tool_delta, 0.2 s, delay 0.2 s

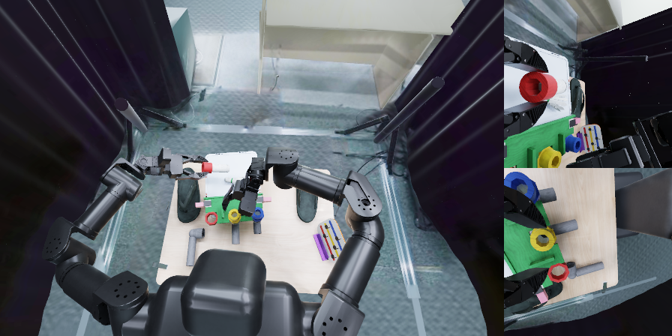R -57 968 291, -35 89 -29, -93 -30 21, 60. L -175 943 458, 90 40 16, 11 13 -98, 44. Camera 1233, 1 90 44, 100 -1 0

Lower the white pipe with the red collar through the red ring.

R500498498485509529501 L521538492487472517456
